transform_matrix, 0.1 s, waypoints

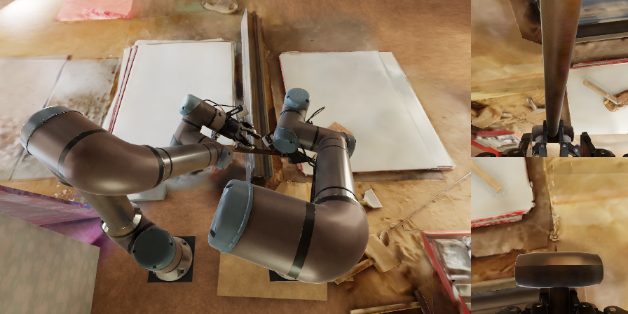R 380 -221 218, -2 0 -100, -99 14 2, 22. L 396 -112 276, -11 -79 -60, 99 -14 1, 51. Camera -133 -41 1069, 51 2 -86, -1 -100 -2
right matrix: -0.144 -0.989 -0.020 0.380 -0.990 0.144 0.001 -0.221 0.002 0.020 -1.000 0.218; gripper: 0.022
left matrix: 0.092 0.990 -0.112 0.396 0.594 -0.144 -0.791 -0.112 -0.799 0.006 -0.601 0.276; gripper: 0.051

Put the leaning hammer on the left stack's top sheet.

right matrix: -0.155 -0.988 -0.018 0.380 -0.988 0.155 0.005 -0.220 -0.002 0.019 -1.000 0.218; gripper: 0.000
left matrix: 0.087 0.990 -0.113 0.387 0.594 -0.143 -0.792 -0.171 -0.800 0.002 -0.600 0.229; gripper: 0.050
